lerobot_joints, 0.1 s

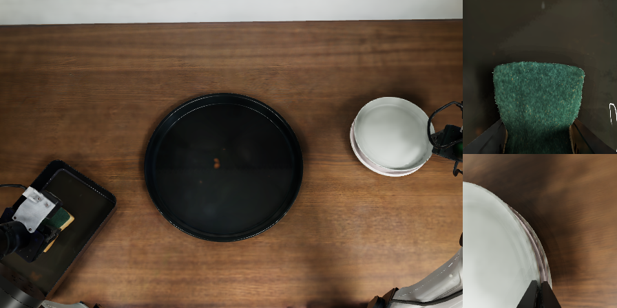R joints -37 113 71 -25 -28 -15, 393 -445 51, 55 17 -82, -19 -93 -32, 3. L joints 53 97 45 -36 27 89, 217 408 21, 38 -25 -89, -57 -82 -2, 44. Camera 24 27 901, 37 -1 -93, -2 -100 1
{"right_j1.pos": -37.4, "right_j2.pos": 113.3, "right_j3.pos": 70.6, "right_j4.pos": -25.5, "right_j5.pos": -27.7, "right_j6.pos": -15.2, "right_grip.pos": 3, "left_j1.pos": 52.9, "left_j2.pos": 96.7, "left_j3.pos": 45.1, "left_j4.pos": -36.2, "left_j5.pos": 26.7, "left_j6.pos": 89.0, "left_grip.pos": 47}

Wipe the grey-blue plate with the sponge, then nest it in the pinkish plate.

{"right_j1.pos": -37.4, "right_j2.pos": 113.5, "right_j3.pos": 69.4, "right_j4.pos": -24.6, "right_j5.pos": -27.9, "right_j6.pos": -16.4, "right_grip.pos": 0, "left_j1.pos": 53.0, "left_j2.pos": 97.2, "left_j3.pos": 44.0, "left_j4.pos": -36.2, "left_j5.pos": 26.8, "left_j6.pos": 89.3, "left_grip.pos": 45}
